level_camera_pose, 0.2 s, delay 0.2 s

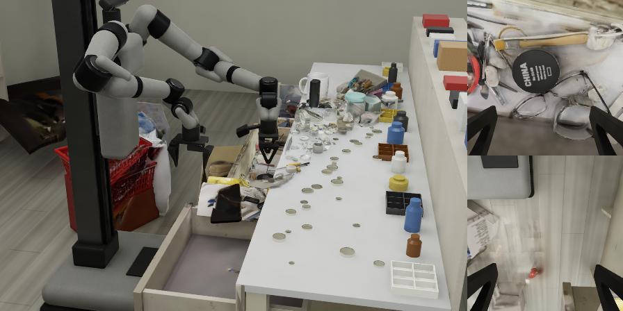R -138 812 1846, -4 100 0, 98 4 -22, 89. L 119 850 2013, 0 100 1, 2 -1 100, 84. Camera 775, 0 39 92, 100 0 0
R466703711496600500598504478089 L530713753500600501502499600084

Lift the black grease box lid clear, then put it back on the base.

L528719752498600500500500600084
